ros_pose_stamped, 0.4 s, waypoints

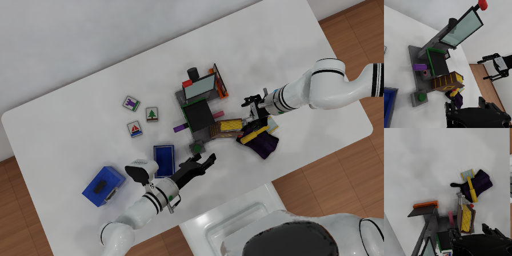R 327 -137 203, 8 26 -96, -98 18 -3, 58. L 275 31 182, 20 -81 -54, -34 -58 74, 56. Camera 275 76 1087, 10 -6 -99, -44 -90 1
right_pose: {position: {x: 0.3267, y: -0.1371, z: 0.2028}, orientation: {x: -0.634, y: 0.761, z: 0.075, w: 0.116}}
right_gripper: {position: 0.0577}
left_pose: {position: {x: 0.2746, y: 0.0308, z: 0.1816}, orientation: {x: 0.872, y: -0.107, z: 0.171, w: 0.446}}
left_gripper: {position: 0.0555}

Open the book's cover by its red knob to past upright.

right_pose: {position: {x: 0.3286, y: -0.1002, z: 0.1434}, orientation: {x: -0.590, y: 0.800, z: 0.082, w: 0.077}}
right_gripper: {position: 0.0579}
left_pose: {position: {x: 0.2543, y: 0.0248, z: 0.1955}, orientation: {x: 0.805, y: -0.207, z: 0.252, w: 0.496}}
left_gripper: {position: 0.0565}
